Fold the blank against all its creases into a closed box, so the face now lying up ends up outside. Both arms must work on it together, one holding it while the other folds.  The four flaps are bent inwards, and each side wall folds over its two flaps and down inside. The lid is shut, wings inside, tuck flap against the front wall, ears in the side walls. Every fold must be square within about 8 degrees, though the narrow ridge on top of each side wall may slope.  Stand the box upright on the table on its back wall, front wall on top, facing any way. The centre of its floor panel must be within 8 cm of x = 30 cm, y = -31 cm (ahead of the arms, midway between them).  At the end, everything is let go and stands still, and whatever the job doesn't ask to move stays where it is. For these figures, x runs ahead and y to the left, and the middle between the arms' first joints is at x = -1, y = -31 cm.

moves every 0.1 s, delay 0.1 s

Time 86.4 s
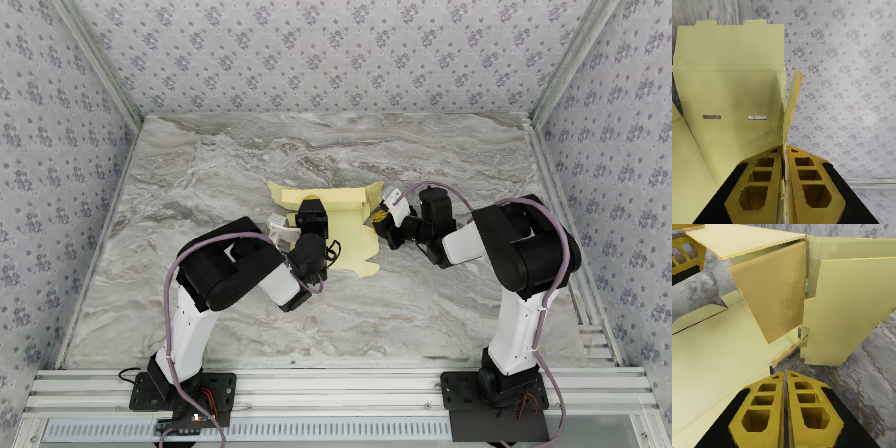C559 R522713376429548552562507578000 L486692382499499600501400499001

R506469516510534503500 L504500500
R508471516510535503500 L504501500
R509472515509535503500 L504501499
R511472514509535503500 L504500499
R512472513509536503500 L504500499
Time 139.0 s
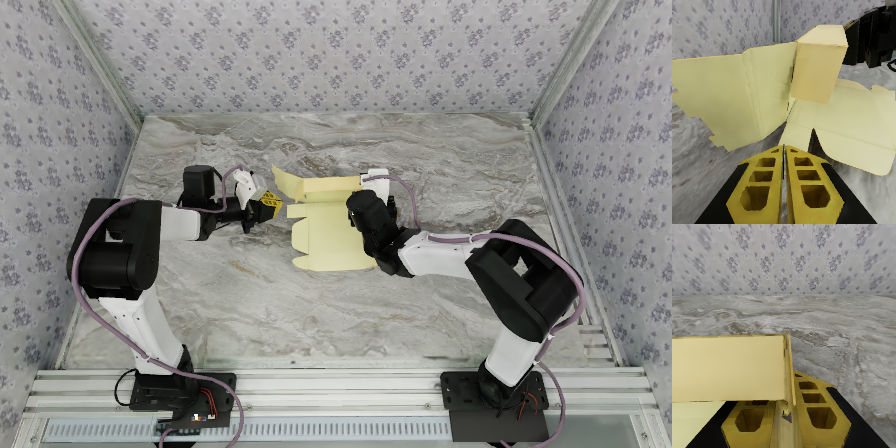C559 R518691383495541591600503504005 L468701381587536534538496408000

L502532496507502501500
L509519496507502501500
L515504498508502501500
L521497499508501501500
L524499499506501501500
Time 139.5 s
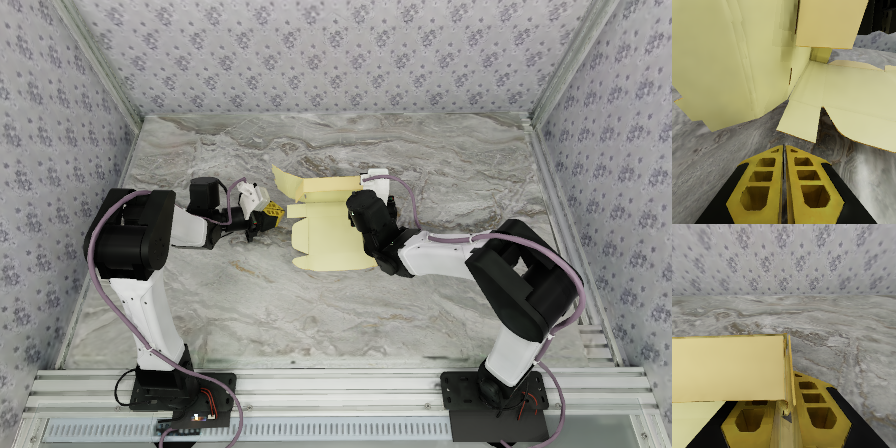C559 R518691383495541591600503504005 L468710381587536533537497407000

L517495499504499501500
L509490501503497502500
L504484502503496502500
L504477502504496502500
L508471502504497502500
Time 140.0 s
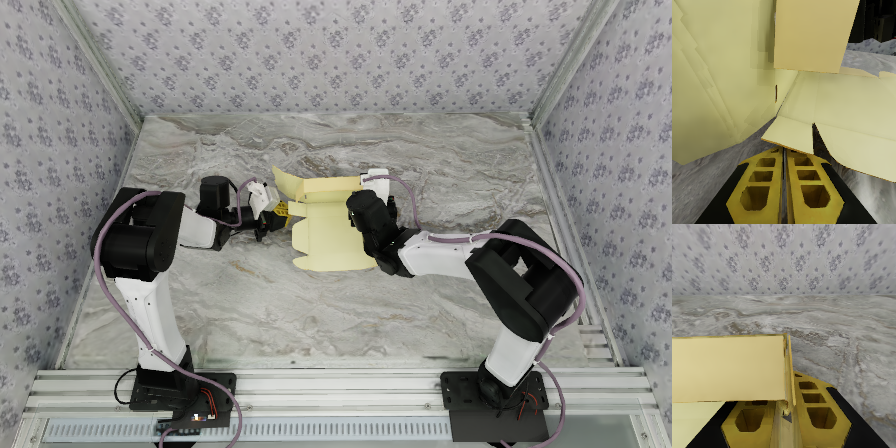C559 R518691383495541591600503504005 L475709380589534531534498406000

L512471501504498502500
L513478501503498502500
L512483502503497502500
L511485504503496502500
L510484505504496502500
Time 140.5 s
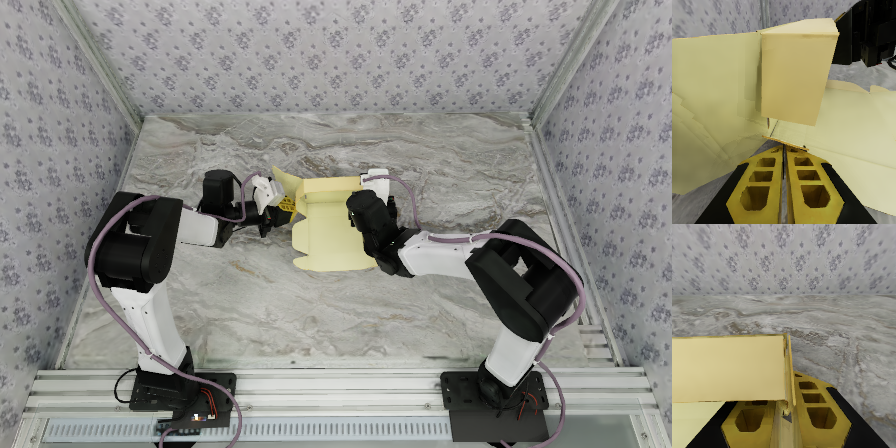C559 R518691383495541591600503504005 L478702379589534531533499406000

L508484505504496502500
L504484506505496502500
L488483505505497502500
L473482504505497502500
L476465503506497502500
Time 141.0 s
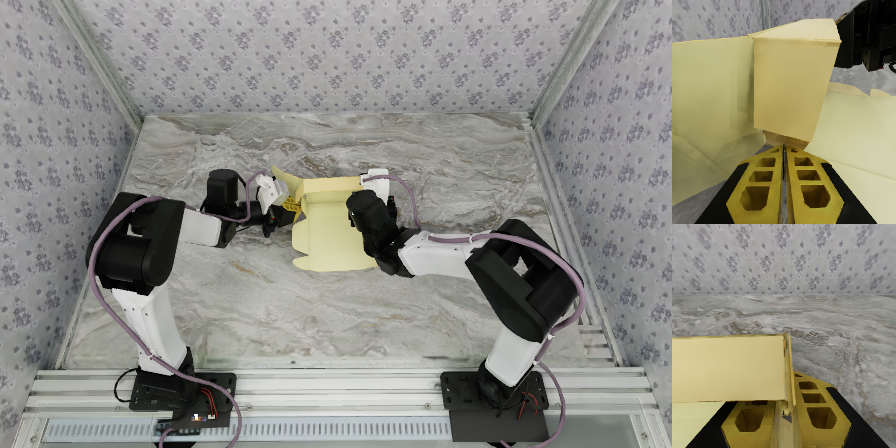C559 R518691382495542591600503504005 L479702379588536531534496406000

L485448501507499501500
L505453498507502501500
L515467496506503500500
L518488494503502501500
L514497493
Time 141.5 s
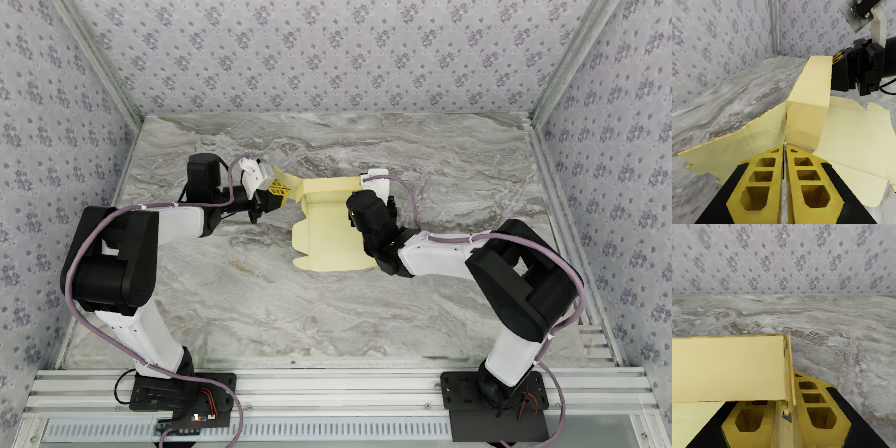C559 R518691382495542591600503504005 L474690382587534536537501407000

L511497497
L508497500
L510497501502498502500
L511497502502498502500
L511497503503497502500
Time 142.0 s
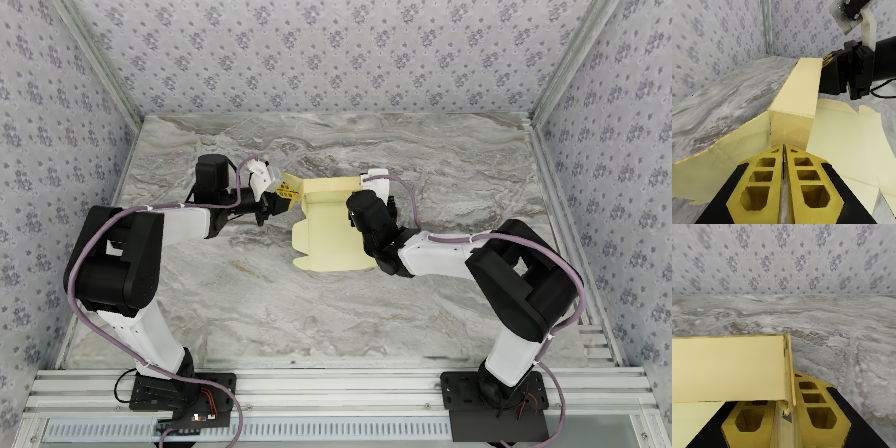C559 R518691382495542591600503504005 L479690379589534531534499406000

L507497505503497502500
L504496506504497502500
L502496506505497502500
L502497506504497502500
L502497506504497502500
L502497506504497502500
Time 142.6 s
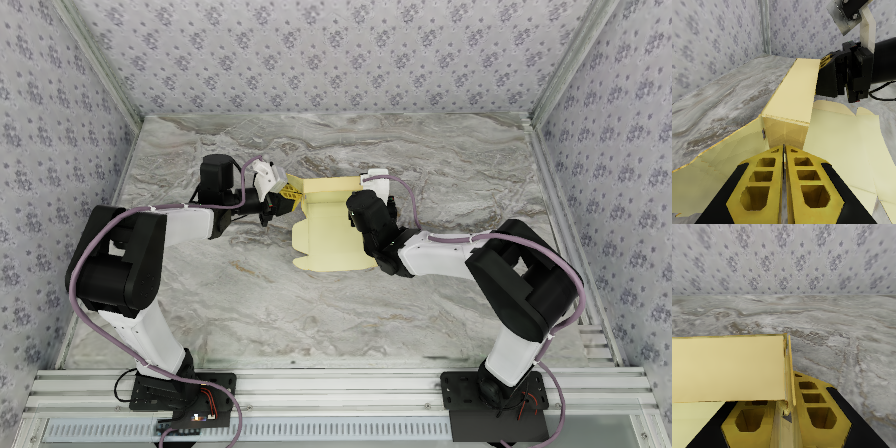C559 R518691382495542591600503504005 L481690379589535531533498406000

L502496505504497501500
L501496504504498501500
L500495503504499500500
L500496502
L500496500
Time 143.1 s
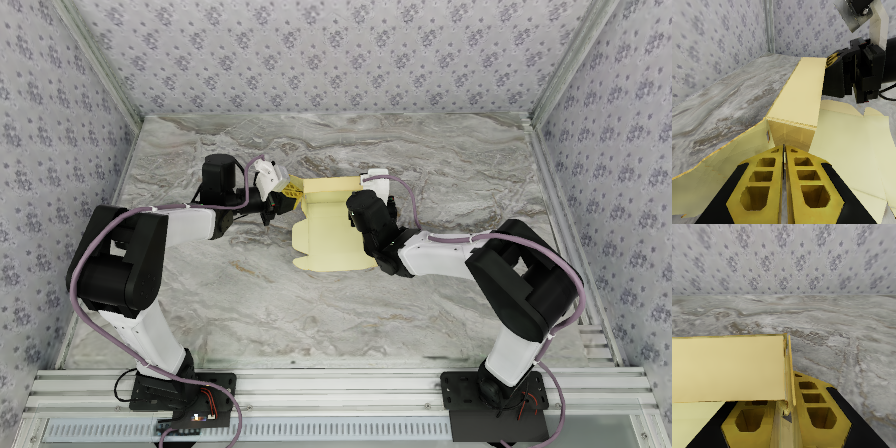C559 R518691382495542591600503504005 L481690380587536534536501407000

L500497499
hold
hold
hold
hold
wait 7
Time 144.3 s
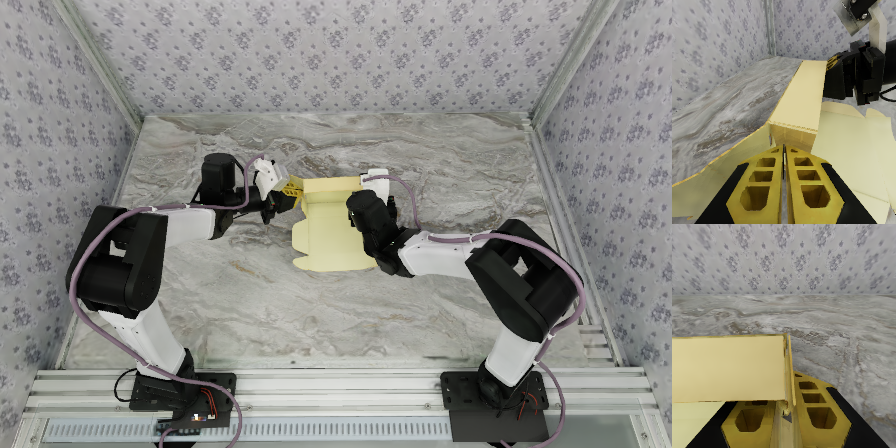C559 R518691382495542591600503504005 L481689381587535535536503407000

L500502498
L500502498
L500502499
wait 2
L485504498499501501500
L471508496498503502500
L462510494497504503500
L456512495496506504500
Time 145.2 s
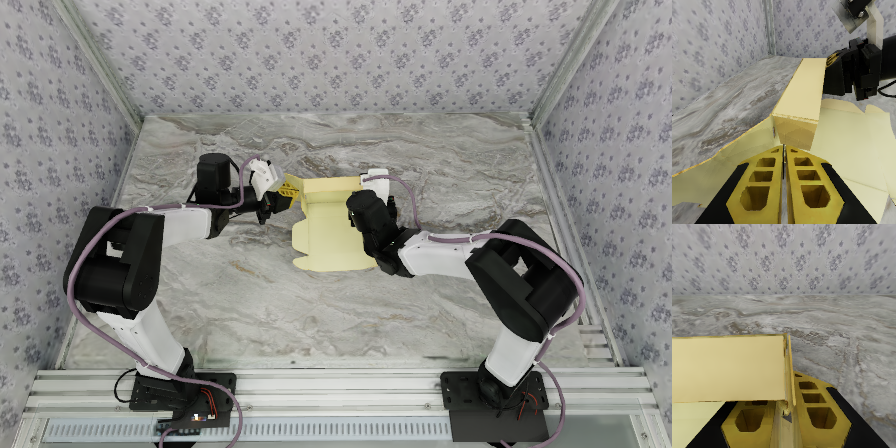C559 R518691382495542591600503504005 L477690381587535535536504407000

L458511495496509504500
L466506497497510503500
L474508509496513502500
L482516515493515502500
L485520519491515501500
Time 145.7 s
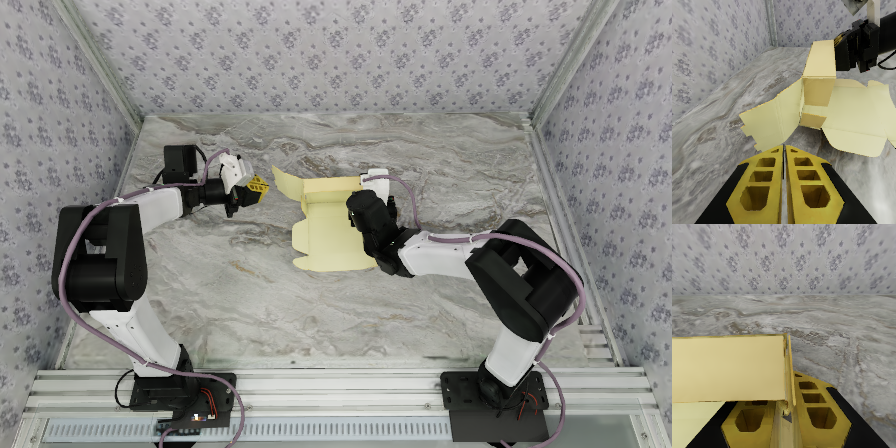C559 R518691382495542591600503504005 L461689386586540531530510405000

L490519505489512500500
L494516500489509498500
L499513499489507497500
L500511505490506496500
L499511506490505496500
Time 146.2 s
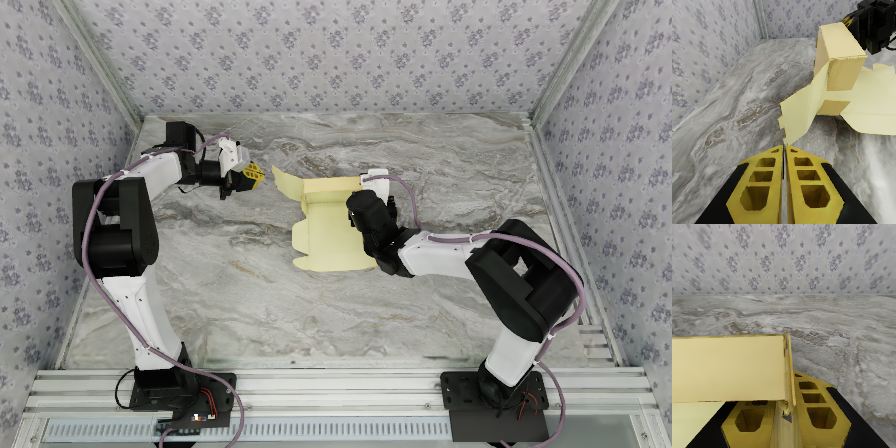C559 R518691382495542591600503504005 L458691394587544522518511402000

L499510504490504496500
L499510502490503496500
L499511501490503496500
L499511501490502495500
L499512502490502495500
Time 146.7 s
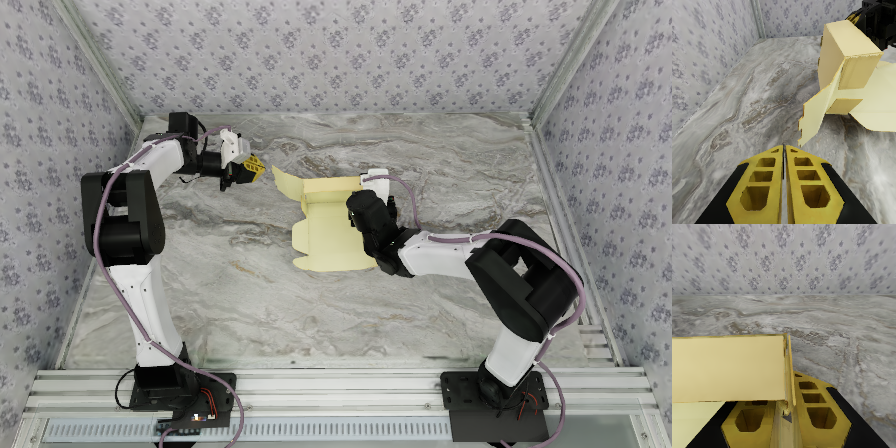C559 R518691382495542591600503504005 L458691398587545518515511402000

L499511500490502495500
L499510499491502496500
L500510495491501496500
L500511494491501495500
L500511494491501495500
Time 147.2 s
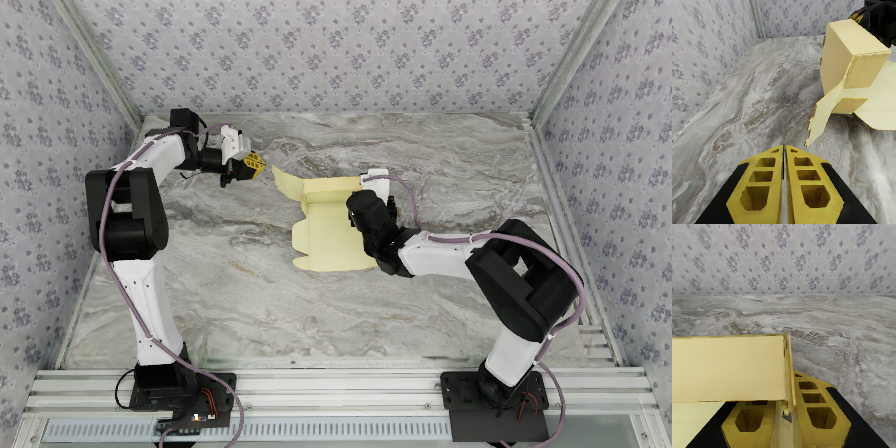C559 R518691382495542591600503504005 L458691401588545517513511402000

L500511494491501495500
L499510495491500496500
L498505496493500497500
L498500497496500499500
L499498499
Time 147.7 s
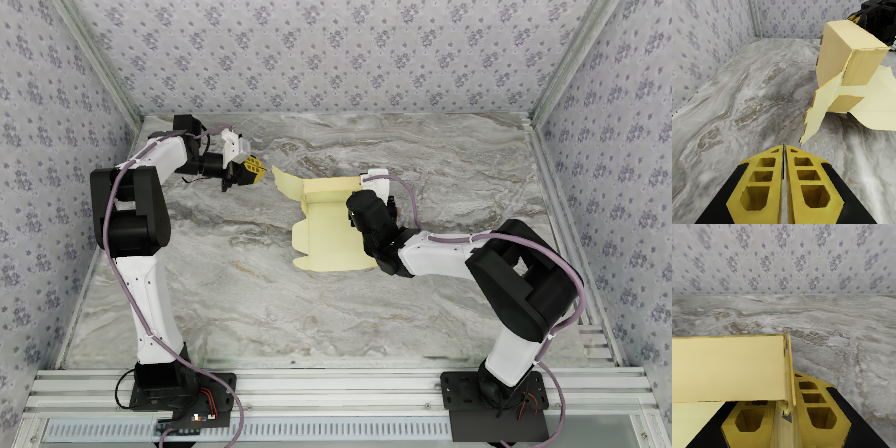C559 R518691382495542591600503504005 L458695399589543513513503401000

hold
hold
hold
hold
hold
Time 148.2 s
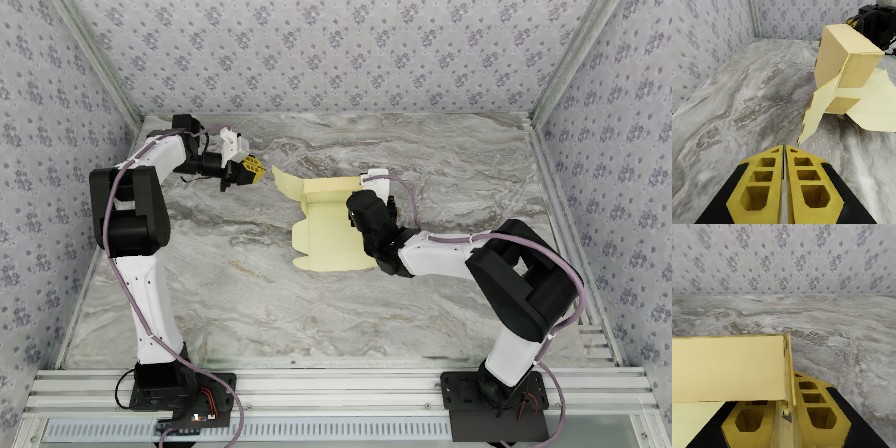C559 R518691382495542591600503504005 L458694399590543512513502401000

L510500503
L520500506500501501500
L529500508501501502500
L536499511501502503500
L523500502502501503500
L507502494502499503500
L495504485502497503500
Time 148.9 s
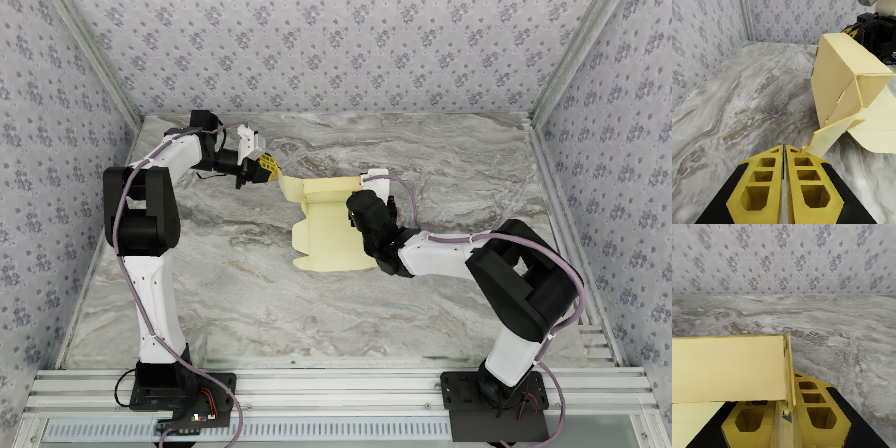C559 R518691382495542591600503504005 L468694399590542508509500400000

L490500478503495503500
L497488480506494503500
L505480486510494504500
L518480498511493504500
L527486506509493504500
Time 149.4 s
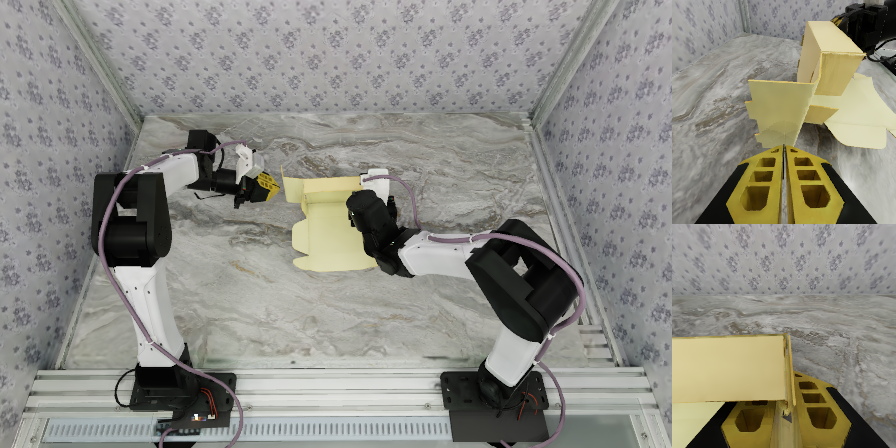C559 R518691382495542591600503504005 L467697388590543509513494401000

L527490502508486504500
L518490496507479504500
R498499500 L510486494508473503500
R496498500 L507477505511470502500
R497498500 L503474513513468501500
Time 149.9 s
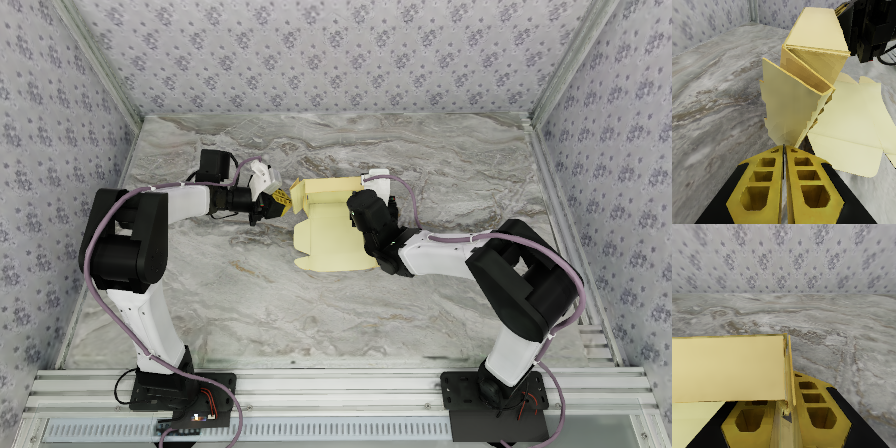C559 R519692383497542591600502503005 L474701380587547517524490404000

R497498500 L500475514513466501500
R498498500 L499475514513465500500
R499498500 L499474515513464500500
L497472517513464499500
L495470517513463499500
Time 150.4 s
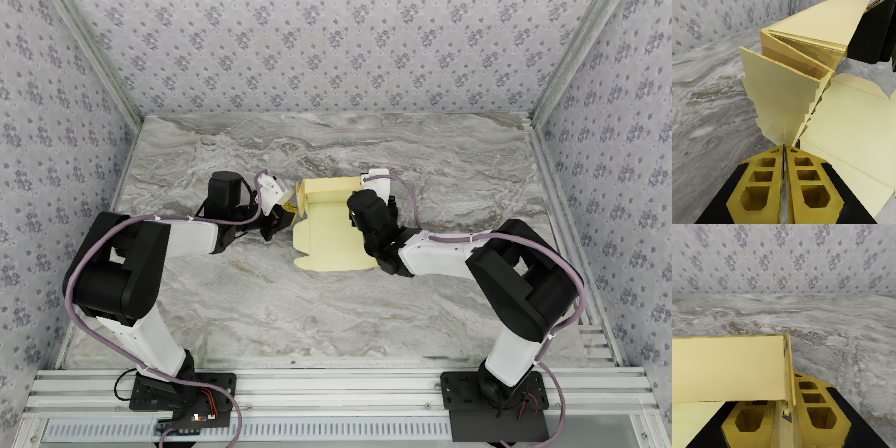C559 R519691383496542591600503503005 L478702377573552545555494417000

L493469516514462498500
L491468514514462498500
L490468514514462497500
L487467515514461497500
L488466513514461496500
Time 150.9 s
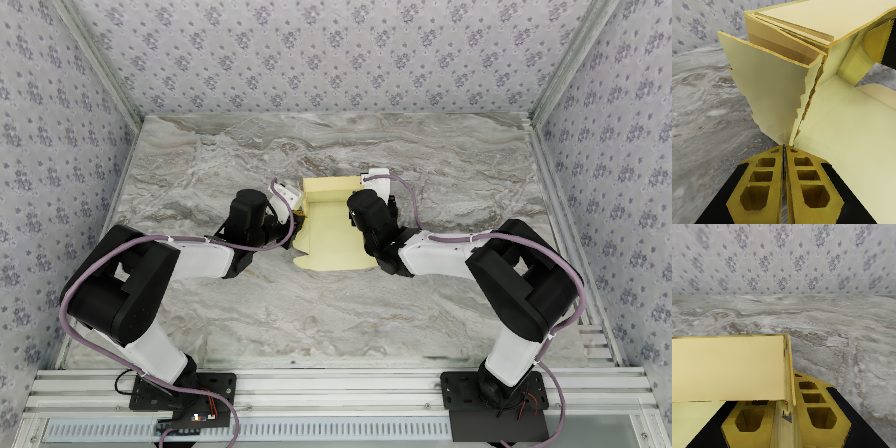C559 R519691383496541591600503503005 L480703376554555563577498436000

L489466511514461495500
L487466510515461494500
L486466509514461494500
L486467510514467494500
L485469511512472494500
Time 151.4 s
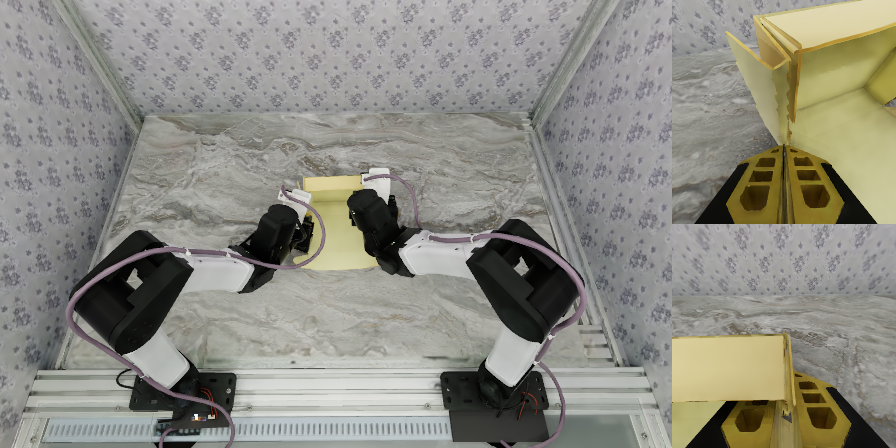C559 R519691383496541591600503503005 L482701375526553581594504467000

L483475511510478495500
L485479510509483496500
L488480509509487496500
L491480508509489496500
L492480507509490496500
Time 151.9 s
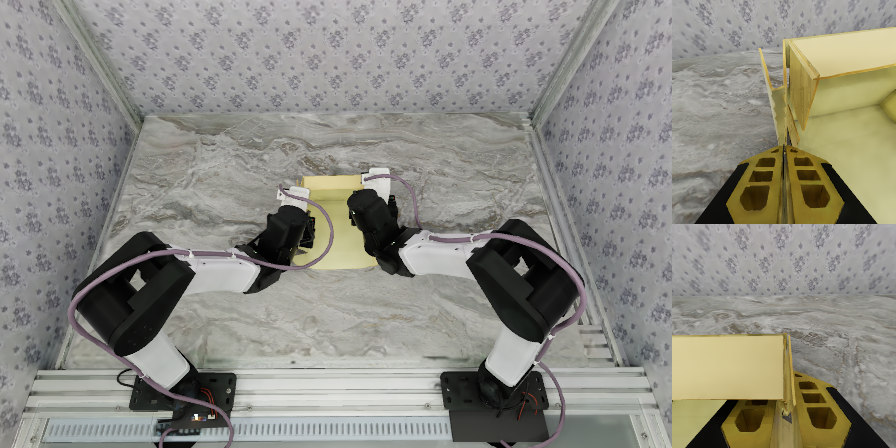C559 R519691383496541591600504503005 L479699376515551585598504480000

L494480507509491497500
L496481507508493497500
L497483506507495497500
L498487505506497497500
L499490503504499498500
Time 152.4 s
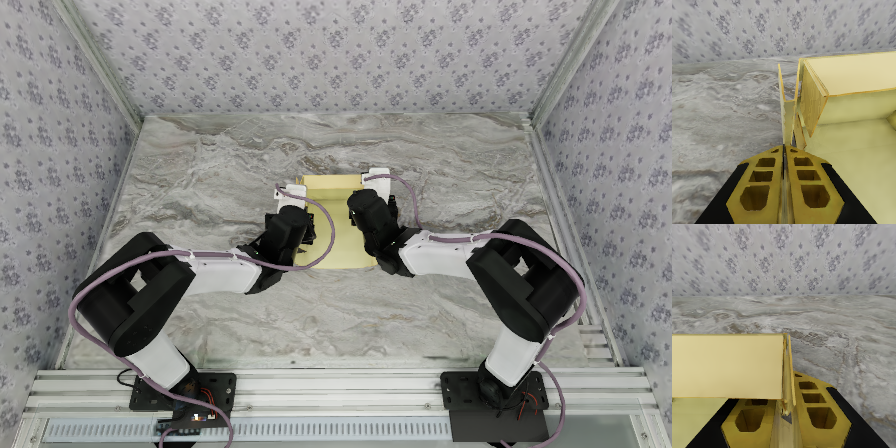C559 R519691383496541591600504503005 L478697377510547588599504487000

L500494501
L500497500
hold
hold
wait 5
L501500499
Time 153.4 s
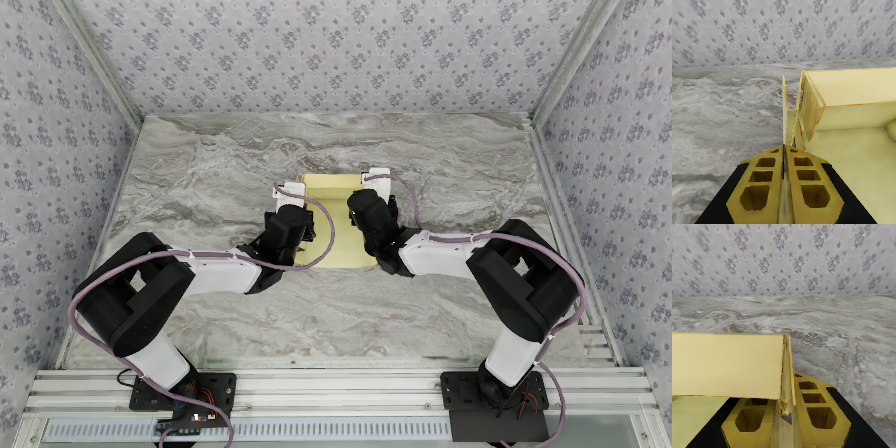C559 R519691383496541591600504503005 L478694378509544590599502489000

L501501498
L501504498
L501504498
L500504498
L500504499
L496497491492501502500
L493491483486501504500
L491482484480499504500
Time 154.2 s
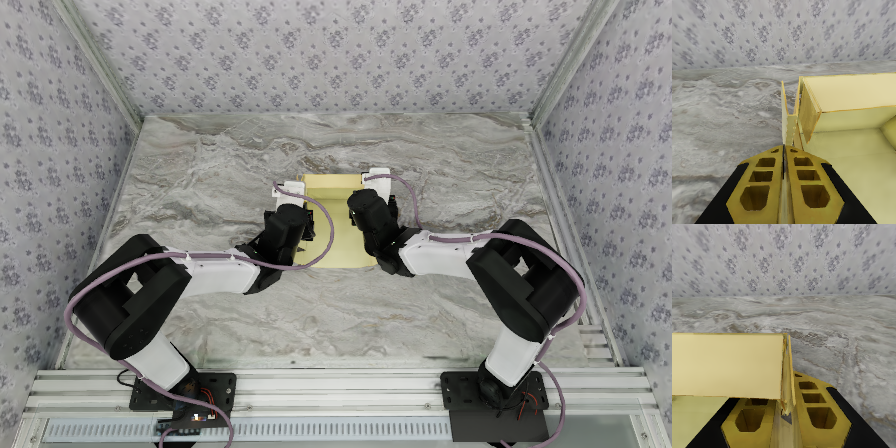C559 R519691383496541591600504503005 L477692377510544589599502488000

L492480489475497504500
L492486492471495505500
L486497489467493507500
L482502486464492508540
L481504485463492508540
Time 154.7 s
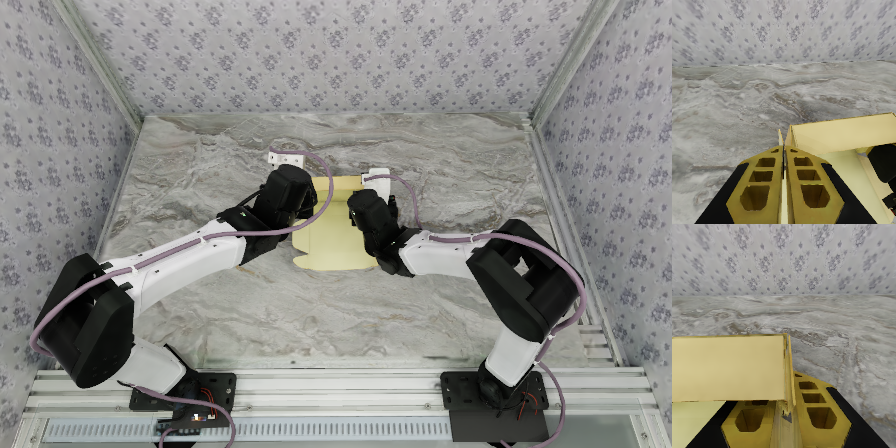C559 R519691383496541591600503503005 L479675378510559580599498489007

L481517491462492508534
L481530494461492508509
L481537496461493508505
L484534496463493507500
L486528492469494506500
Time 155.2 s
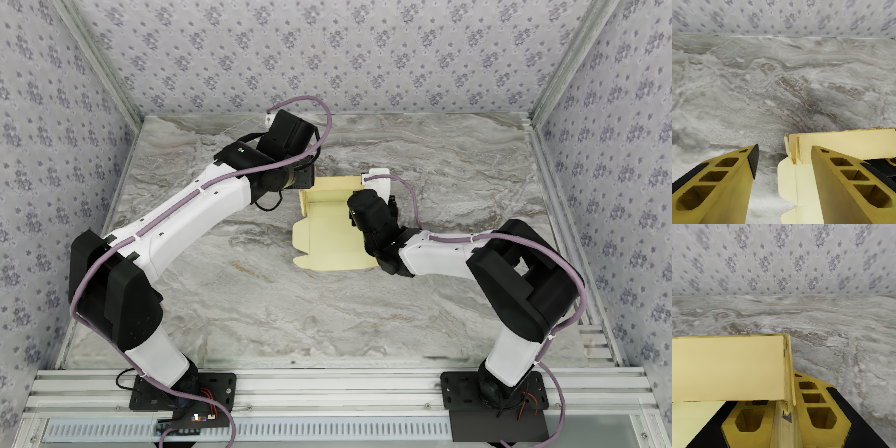C559 R519691383496541591600503503005 L477671383504581559600497497047

L487524490473495505500
L487523487475496505500
L487522490477495505500
L488522492477495505500
L488522491479495505500
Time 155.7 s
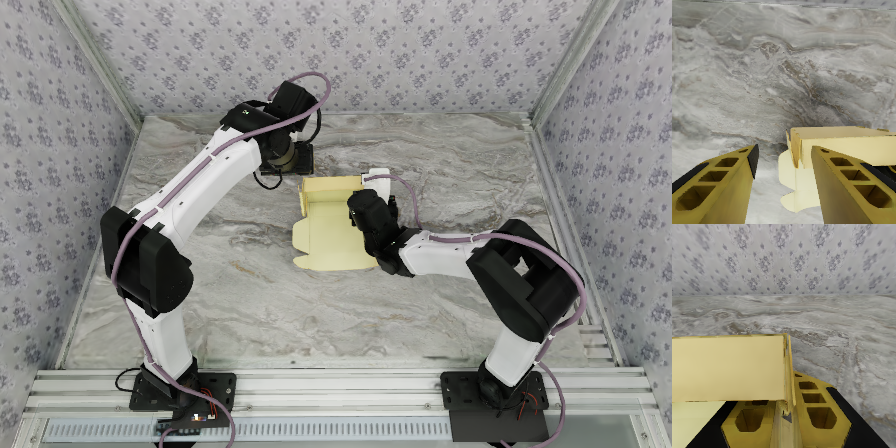C559 R519691383496541591600503503005 L476671386503591542600497500048

L488524488482496505500
L488526484485496506500
L489524485487497506500
L490522487488497505500
L490522488488497505500
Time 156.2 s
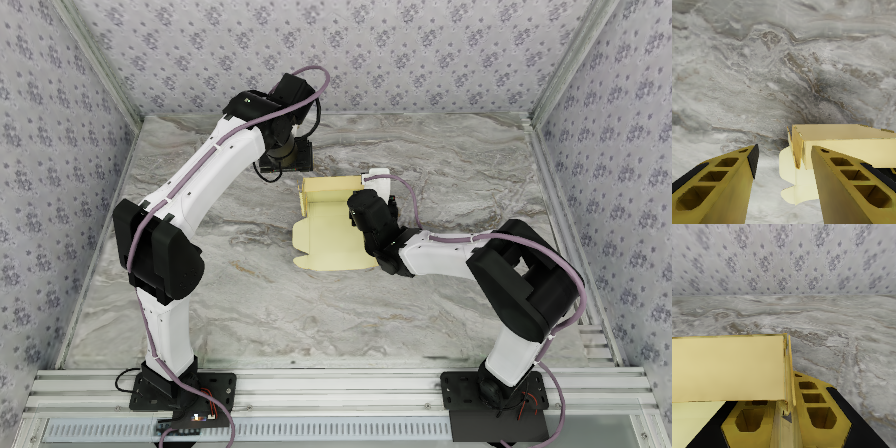C559 R519691383496541591600503503005 L475672386502593536600497501048

L490522488488497505500
L490522489489497505500
L491518490490497505500
L493511492493498503500
L495503494496499502500
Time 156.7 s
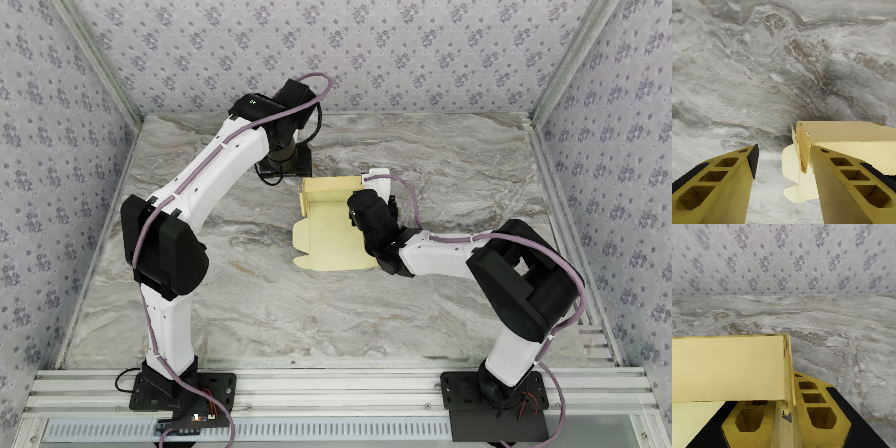C559 R519691383496541591600503503005 L474677385500595530600499503048

L497499496
L499498498
hold
hold
L500498501
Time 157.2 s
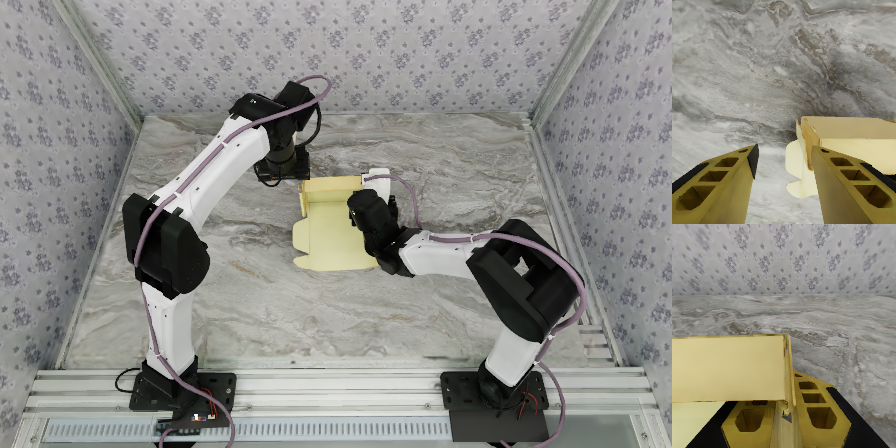C559 R519691383496541591600503503005 L473678383497597526600502504048

L500498501
L500498501
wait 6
L500500501502500500500
L499501502
L497503501503501499500
L497504502504501499500
L497504502504501499500
L500499504505501498500
L501496504505502498500
L500497503505502498500
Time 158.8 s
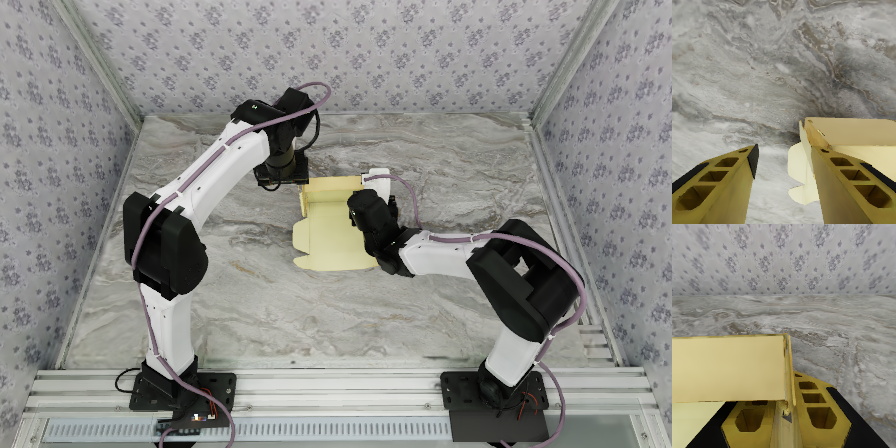C559 R519691383496541591600503503005 L472682383497597525600502504048

L499498502504501499500
L499499502504501499500
L499498502504501499500
L497499501504501499500
L496500501504501499500
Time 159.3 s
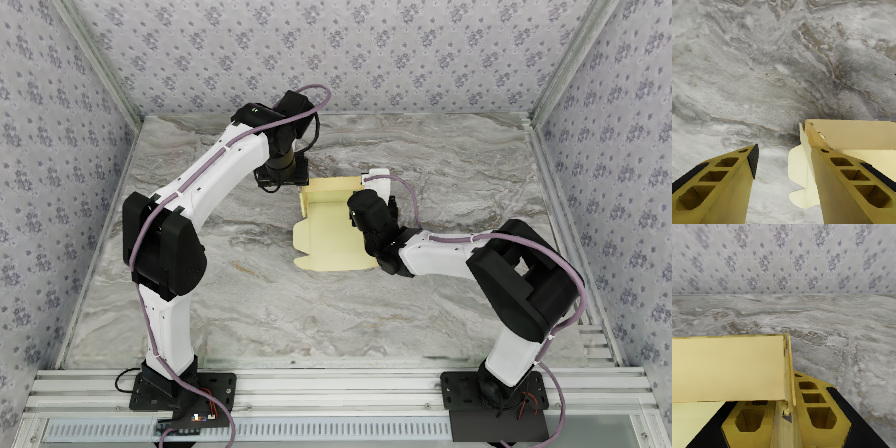C559 R519691383496542591600503503005 L472684384497597526600502504048

L495500500504501499500
R499498502 L493500498503501499500
R499498502 L492500495503501499500
R499498502 L491500492
R499498501 L491500489
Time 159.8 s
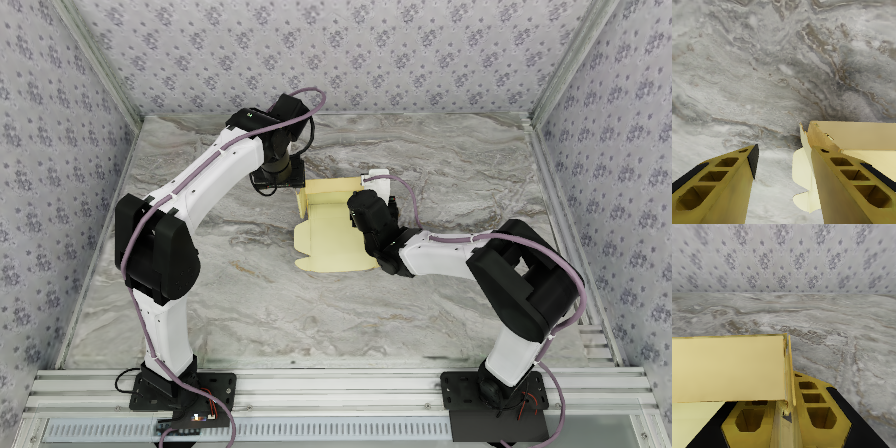C559 R519692382496542590600502504005 L470684383498596527600501505048

R498498501 L492500487
R498498501 L493498488502502499500
L496495488503502498500
L498494487504502498500
L501496485504502498500
